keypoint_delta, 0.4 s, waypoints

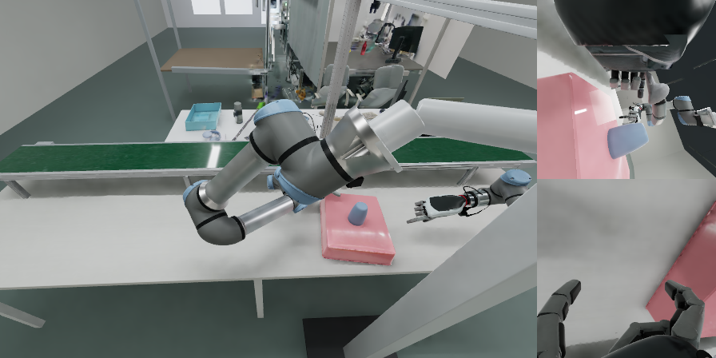R 733 893 648, -30 93 21, -94 -25 -24, 98, tips 21 77 195, 20 188 193, 5 133 125, -17 130 124, -39 129 119. L 373 777 745, 61 7 -79, 79 0 61, 78, tips -28 81 200, -29 173 197, -13 128 130, 9 128 128, 31 129 121. Camera 807, 0 69 73, 100 0 0

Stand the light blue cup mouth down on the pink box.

done
